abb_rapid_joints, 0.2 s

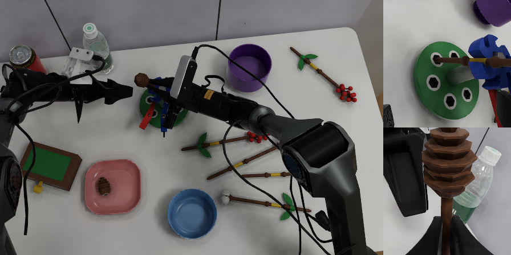R joints 24 128 -73 -47 -51 5, 457 41 149, 49 85 -16, 84 -42 35, 7. L joints -1 129 -92 -62 58 60, 477 123 104, 19 -76 -62, -50 -62 61, 85. Camera 17 -1 1018, 35 -4 -94, -12 -99 0
T_ROB_R: MoveAbsJ [24.5,128.4,-73.2,-46.9,-51.1,5.0], vmax, fine, tool0;
T_ROB_R: g_MoveTo 6.9;
T_ROB_L: MoveAbsJ [-1.3,129.2,-91.5,-61.6,58.0,59.7], vmax, fine, tool0;
T_ROB_L: g_MoveTo 85.3;

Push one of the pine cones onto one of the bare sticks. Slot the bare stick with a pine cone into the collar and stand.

T_ROB_R: MoveAbsJ [24.6,128.3,-72.9,-46.3,-51.0,4.7], vmax, fine, tool0;
T_ROB_R: g_MoveTo 19.5;
T_ROB_L: g_MoveTo 85.1;
